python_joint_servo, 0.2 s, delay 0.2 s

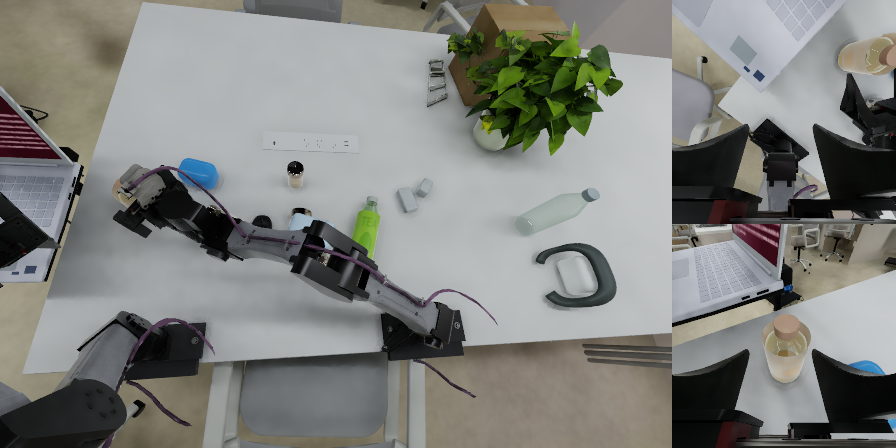R joints 67 152 116 33 6 0, 303 352 105, 49 87 -5, 87 -49 0, 87. L joints 44 60 69 -74 0 -1, 135 441 213, 30 29 -91, 70 -71 1, 87. Camera 7 3 707, 36 -14 -92, -5 -99 14
right.servo_j([1.168, 2.660, 2.029, 0.576, 0.104, 0.004])
right.gripper.move(0.087)
left.servo_j([0.773, 1.043, 1.197, -1.297, 0.002, -0.009])
left.gripper.move(0.087)

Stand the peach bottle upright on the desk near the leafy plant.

right.servo_j([1.157, 2.793, 2.245, 0.498, 0.107, 0.007])
